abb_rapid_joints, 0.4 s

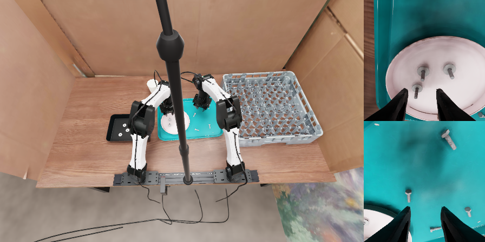R joints 19 129 111 -76 -2 44, 408 -106 75, -4 2 -100, -42 -91 0, 33. L joints -25 123 102 -71 -2 -42, 372 92 77, -3 4 -100, 30 -95 -5, 31. Camera -187 10 989, 49 0 -87, -2 -100 -2
T_ROB_R: MoveAbsJ [19.2,129.2,110.8,-75.8,-2.3,43.8], vmax, fine, tool0;
T_ROB_R: g_MoveTo 33.3;
T_ROB_L: MoveAbsJ [-24.6,123.4,102.2,-71.5,-1.5,-41.6], vmax, fine, tool0;
T_ROB_L: g_MoveTo 31.0;

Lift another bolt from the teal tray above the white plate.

T_ROB_R: MoveAbsJ [21.1,131.0,114.0,-76.0,-0.8,48.0], vmax, fine, tool0;
T_ROB_R: g_MoveTo 34.2;
T_ROB_L: MoveAbsJ [-17.2,110.9,87.0,-67.0,-1.4,-11.8], vmax, fine, tool0;
T_ROB_L: g_MoveTo 31.8;
